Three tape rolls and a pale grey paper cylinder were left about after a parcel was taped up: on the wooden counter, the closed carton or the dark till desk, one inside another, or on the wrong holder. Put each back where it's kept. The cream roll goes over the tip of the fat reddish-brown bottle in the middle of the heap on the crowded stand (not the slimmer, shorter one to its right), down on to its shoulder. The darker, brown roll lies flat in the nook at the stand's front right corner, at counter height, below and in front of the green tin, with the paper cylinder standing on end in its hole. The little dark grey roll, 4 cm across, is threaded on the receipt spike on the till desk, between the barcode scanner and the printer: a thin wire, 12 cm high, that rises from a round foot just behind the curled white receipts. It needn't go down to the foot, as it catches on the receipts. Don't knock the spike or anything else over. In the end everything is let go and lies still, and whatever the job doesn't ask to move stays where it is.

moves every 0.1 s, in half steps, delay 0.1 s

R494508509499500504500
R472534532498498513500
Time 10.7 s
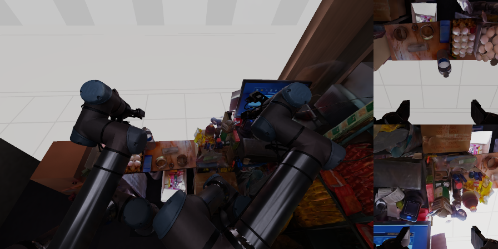C551 R584640373501588547400500502088 L434639374500588548400502498087

R433574564493494528500
R383624595487490546500
R321672612478488562500
R343648591480490551500
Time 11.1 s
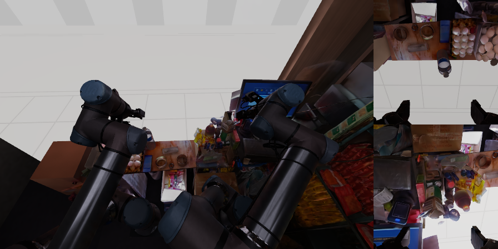C551 R575650382488589544401487499088 L434639374500588548400502498087

R292680581469490557500
R339636551476492542500
R284670533463492548500
R332630516471494537500
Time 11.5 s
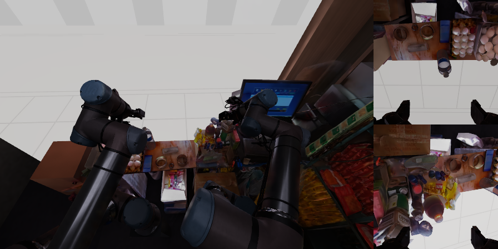C551 R553669391467588533406466498088 L434639374500588548400502498087

R278666492458492543500
R327628484466494531500
R283660454454492536500
R332622456464494526500
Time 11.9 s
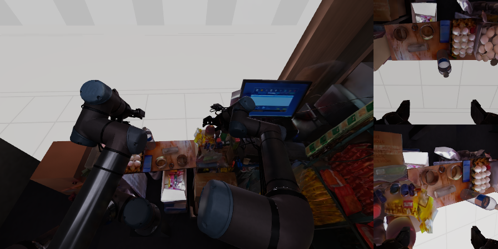C551 R527689390451585517414450502088 L434639374500588548400502498087

R301644424454494526500
R294648399450492524500
R335618411457494519500
R348612402458494515500
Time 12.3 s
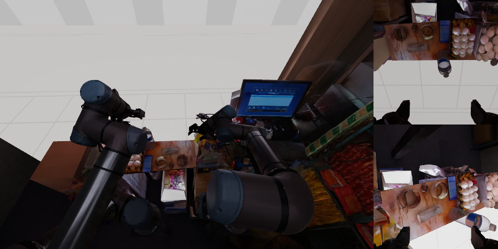C551 R506703382443582502418443509088 L434639374500588548400502498087

R385586417467496511500
R420560439477498507500
R451538461485498505500
R473520479492500502500
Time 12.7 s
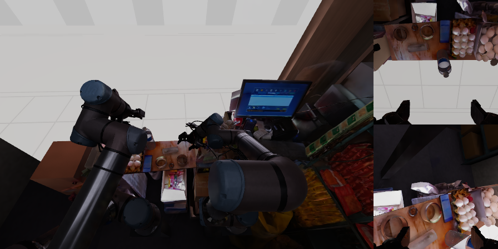C551 R493713373439579490421441515088 L434639374500588548400502498087

R487510488
R495504495
R497502496
hold
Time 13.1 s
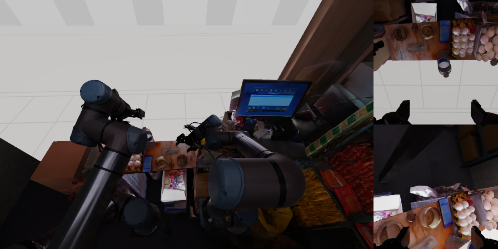C551 R492714372439579489421441516088 L434639374500588548400502498087

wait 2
R499510504502496498500
R490534512502492487500
R478572525507484474500
R461614540512476459500
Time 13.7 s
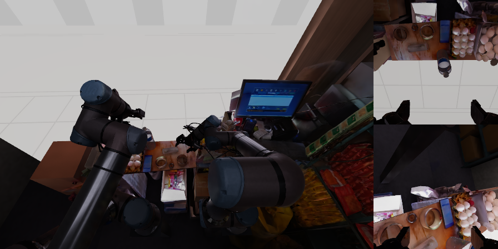C551 R491716372442580488419443514088 L434640374500588548400502498087

R442658555520470445500
R417692566528466435500
R396716570537464431500
R413672554532472447500
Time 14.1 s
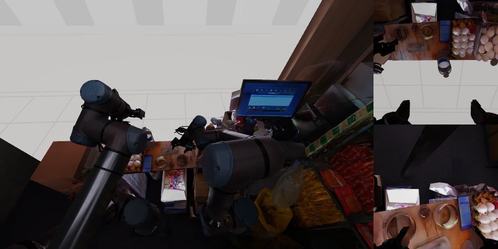C551 R484736378464592489407463499088 L434640374500588548400502498087

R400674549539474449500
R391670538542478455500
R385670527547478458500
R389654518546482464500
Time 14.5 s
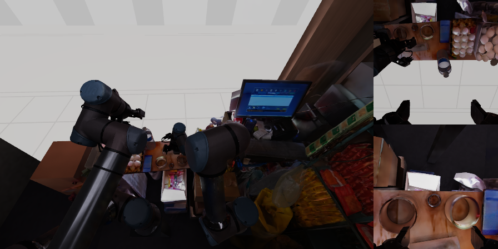C551 R472757384485599501402485485088 L434640374500588548400502498087

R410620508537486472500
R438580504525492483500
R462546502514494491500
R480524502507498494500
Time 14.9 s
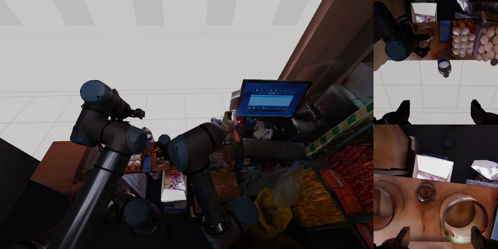C551 R462772385496599515402499478088 L434640374500588548400502498087

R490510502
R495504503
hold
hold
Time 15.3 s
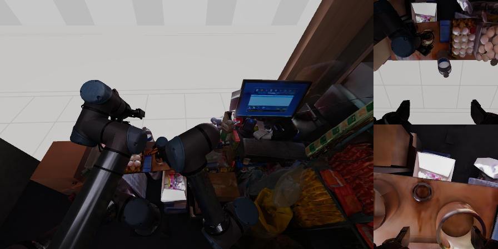C551 R461773385496599516403500478088 L434640374500588548400502498087

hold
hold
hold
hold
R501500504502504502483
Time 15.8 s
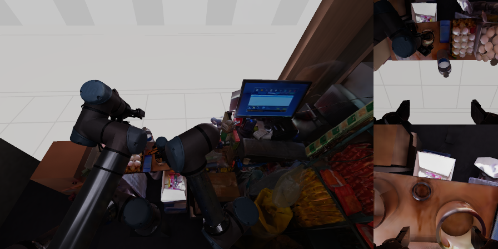C551 R460773385497599516403500478088 L434640374500588548400502498087

R500500510502510502483
R499500516504516501467
R498502519504520501467
R497502523504522501465
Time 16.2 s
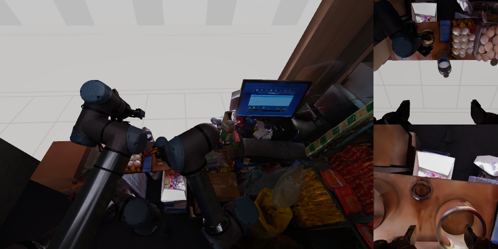C551 R460773386497598518402500482070 L434640374500588548400502498087

R497504523504522501466
R496512521504520501470
R496518519504518501472
R497530515504514501488
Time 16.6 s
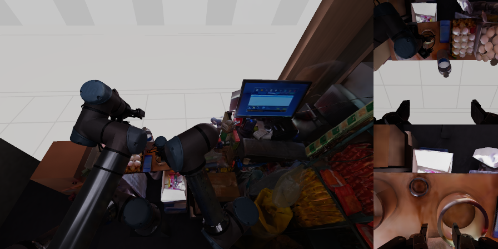C551 R460774389498598520400500492031 L434640374500588548400502498087

R498536511502508500490
R499532506
R498532502
R498532500
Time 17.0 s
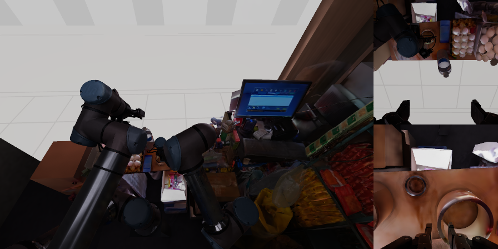C551 R460777390499598520400500494026 L434640374500588548400502498087

R498530500
R500526500
R500520500
R500514500
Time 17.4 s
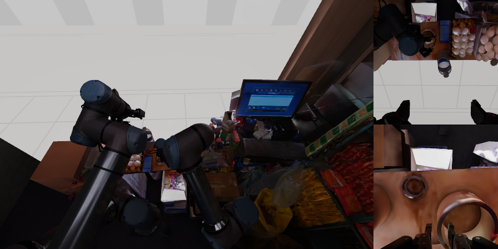C551 R460781390499598520400500494026 L434640374500588548400502498087

R500510500
R500506500502500502474
R498504500502500502474
R500502500500500500474
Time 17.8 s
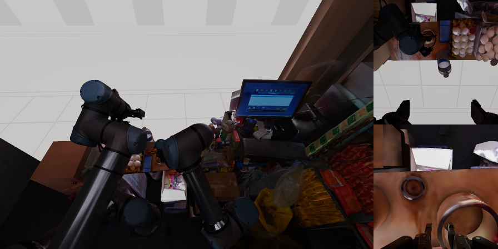C551 R460782390499598521400500494025 L434640374500588548400502498087

hold
R502502500500500500490
R500502500500500500490
R500500500500500500490
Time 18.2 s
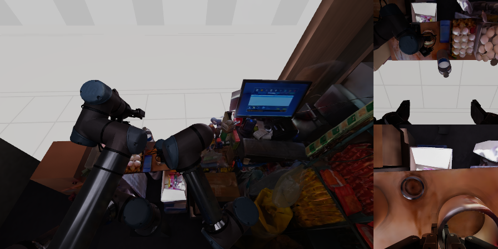C551 R460782390499598521400500494010 L434640374500588548400502498087

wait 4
R500488500
R500476500
R500464500
R500462500
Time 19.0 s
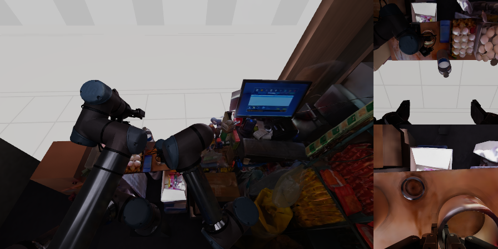C551 R460781390499598520400500494010 L434640374500588548400502498087

R498456500498500500490
R500454498496500499490
R497458496
R498466498
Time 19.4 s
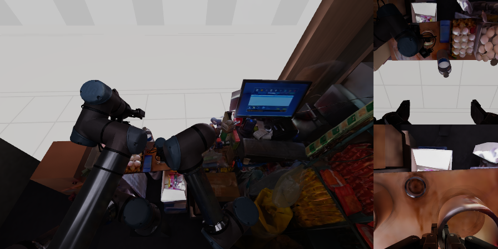C551 R460776389500598519400501494010 L434640374500588548400502498087

R498476500
R496484503
R496488503
R496492503
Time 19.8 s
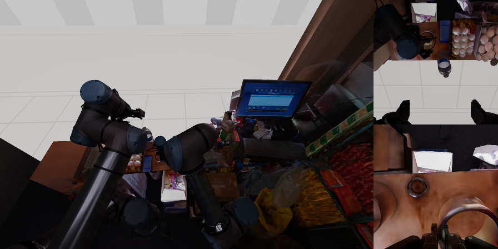C551 R460774389500598518400501494010 L434640374500588548400502498087

R497492505
R497494505
R498496502
hold
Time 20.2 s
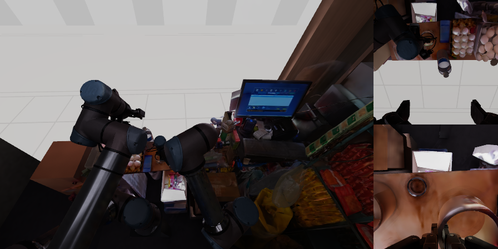C551 R460773389500598518400501494010 L434640374500588548400502498087

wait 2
R506488507500504498490
R524448526504514497490
R551390551505530495490
R588324574511548494490
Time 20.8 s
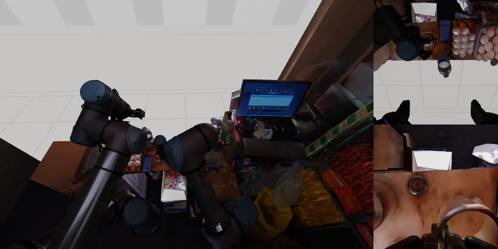C551 R461770391501598519400501497010 L434640374500588548400502498087

R628260586515566493490
R610296570513556493490
R639262562515564493490
R606324540511548496490
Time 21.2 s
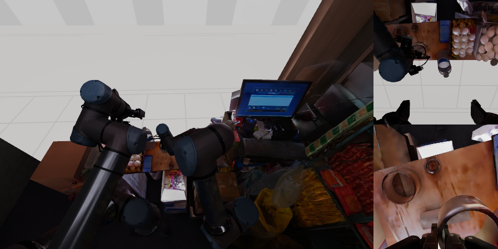C551 R474745401508597523402503521010 L434640374500588548400502498087

R637288532515558495490
R664258516519566494490
R638302507515556495490
R655286491517560494490
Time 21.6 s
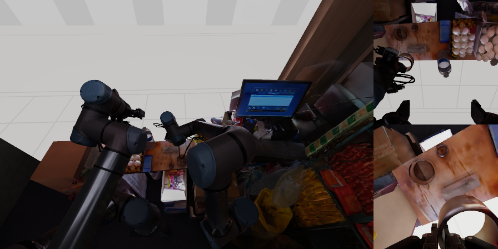C551 R490719405517595527411503545010 L434640374500588548400502498087

R656294475517560494490
R622340475513546495490
R614354469513542495490
R588390472511532496490
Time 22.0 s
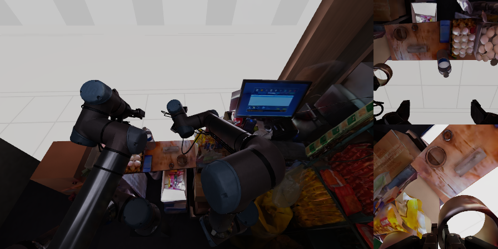C551 R507696402524593528423501563010 L434640374500588548400502498087

R563424479507522496490
R540454486505514497490
R521476492502508500490
R511488496
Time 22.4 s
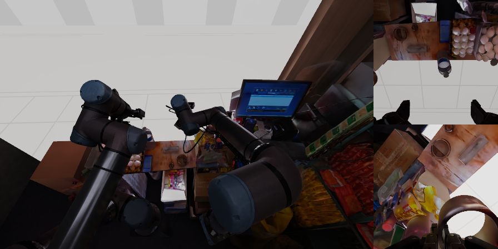C551 R514687400528592529429500570010 L434640374500588548400502498087

R505496497
hold
hold
hold
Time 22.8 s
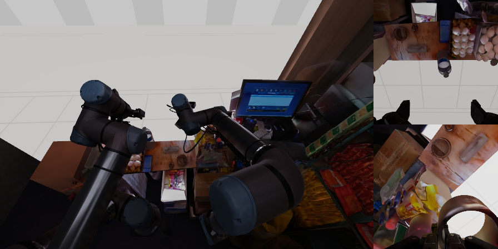C551 R515687400528592528430500571010 L434640374500588548400502498087

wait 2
R520500506496512503490
R569498517489540508490
R631492524481578516490
R686486524472612524490
R707478515469628527490
R685476506472616524490
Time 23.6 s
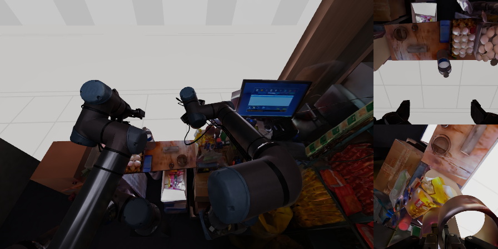C551 R531686403528595511457502590010 L434640374500588548400502498087

R632480498479584517490
R581486496488552511490
R542492498493528506490
R520498498496514503490
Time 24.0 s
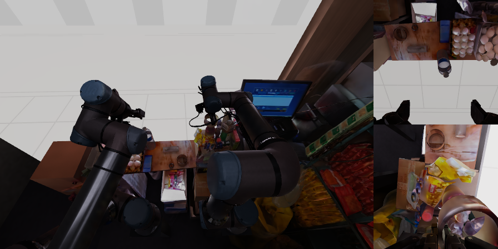C551 R546683402522597494489508599010 L434640374500588548400502498087

R510500500498506500490
R504502501
hold
hold
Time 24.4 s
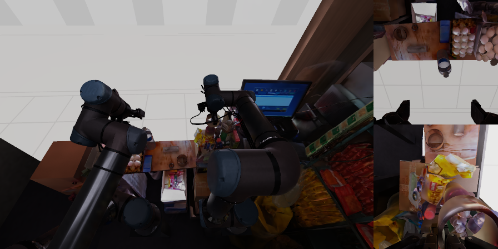C551 R548683402521597493492509599010 L434640374500588548400502498087

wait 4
R498510500
R498522500
R498528498
R500538498
R500542498
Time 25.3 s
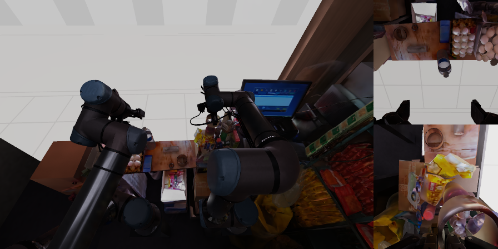C551 R547686403522597493491509599010 L434640374500588548400502498087

R500540498
R500542500
R500544500
R500540500
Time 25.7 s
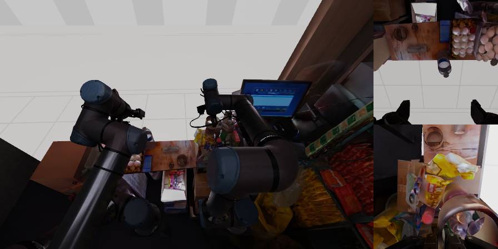C551 R547690403522597493491509599010 L434640374500588548400502498087

R500542500
R500544498
R500540498
R500540498
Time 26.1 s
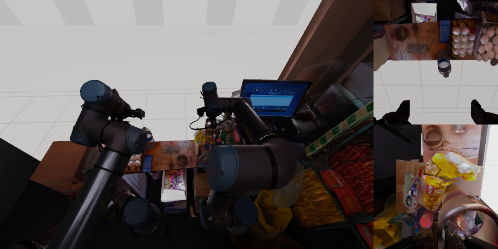C551 R547695403522597493491509599010 L434640374500588548400502498087

R500540498
R500540500
R500534500
R500530498
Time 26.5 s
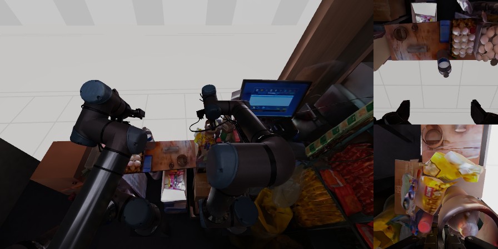C551 R547700403522597493491509599010 L434640374500588548400502498087

R500522498
R500516498
R500510498500500500514
R500506498500500500507
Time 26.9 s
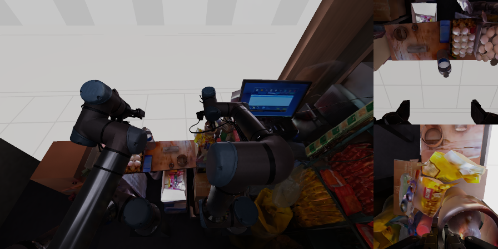C551 R547702403522597493491509599010 L434640374500588548400502498087

R500504498500500500507
R500502498500500500507
hold
hold
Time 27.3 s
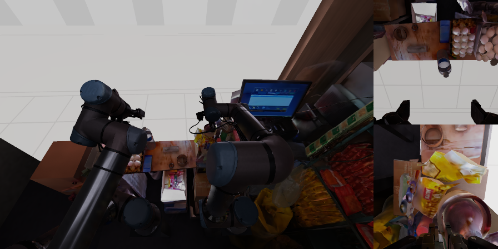C551 R547703403522597493491509599017 L434640374500588548400502498087

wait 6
R500486500
R502474500
R502472500
R501466496500500500507
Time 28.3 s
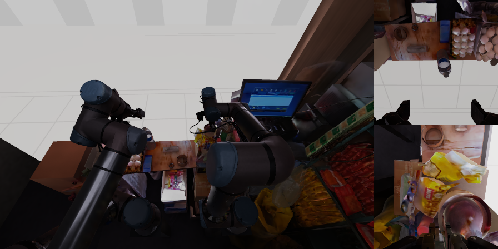C551 R547701402522597493491509599017 L434640374500588548400502498087

R502462491500500500507
R502458489500500500507
R502460489500500500507
R502470491
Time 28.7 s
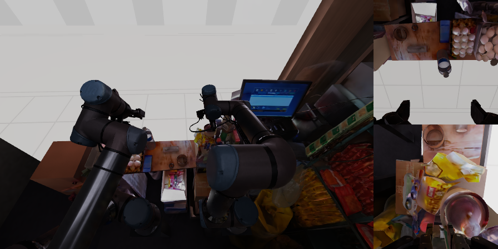C551 R547697401522597493491509599024 L434640374500588548400502498087

R501480494
R502488498
R502494500
hold
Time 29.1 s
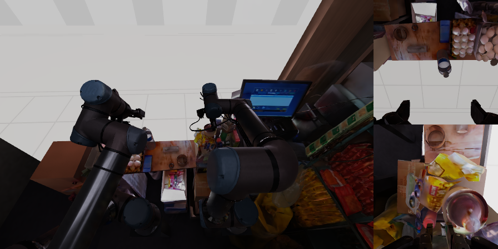C551 R547694401522597493491509599024 L434640374500588548400502498087

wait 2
R482510493500490500500
R439538470501464496500
R382574432502430491500
R332608387504398487500
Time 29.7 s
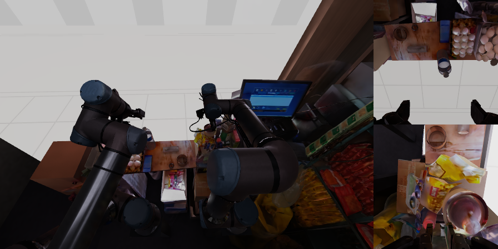C551 R541698398524597497478509597024 L434640374500588548400502498087

R357594398502410487500
R350604371503398485500
R364598362503400485500
R387584374501412485500
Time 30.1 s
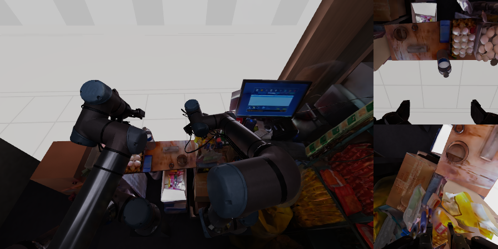C551 R525708386528596507446510583024 L434640374500588548400502498087

R421560404502436489500
R453538438501460494500
R476522464501478496500
R488512482500490498500
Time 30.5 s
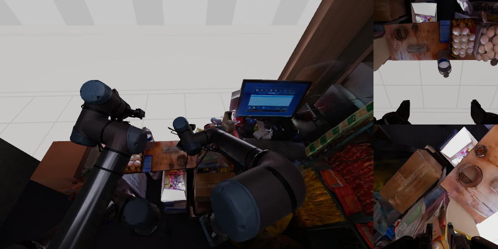C551 R516715375529594515426512567024 L434640374500588548400502498087

R494506491
R497504495
R499502496
hold
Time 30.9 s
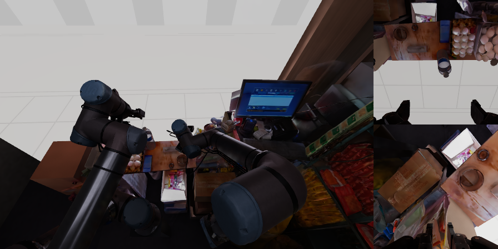C551 R515716374529594516425512565024 L434640374500588548400502498087

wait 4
R497508507
R489530516502502502500
R477566529506502501500
R463606540509504502500
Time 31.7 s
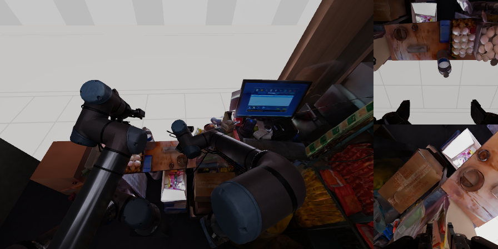C551 R514718375529594516425512566024 L434640374500588548400502498087

R452646544513504502500
R446680544515506501500
R444702536515506503500
R447714523517506503500
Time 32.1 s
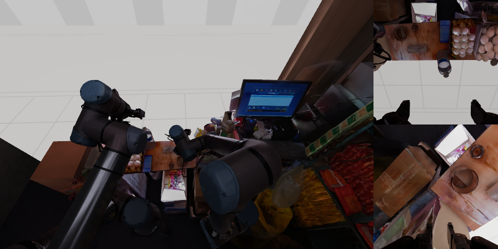C551 R508739381529594521427507568024 L434640374500588548400502498087

R455710509515506503500
R464694495515506503500
R475666487513506504500
R485626485509504502500
